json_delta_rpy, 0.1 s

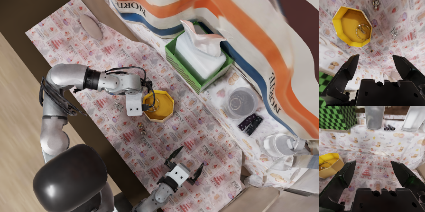R 304 -125 122, 94 21 -28, 21 -98 0, 82. L 288 171 130, 6 7 -100, -82 57 -1, 80. Camera 214 -62 1072, 11 15 -98, 80 -60 0

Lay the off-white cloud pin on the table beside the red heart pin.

{"done": true}
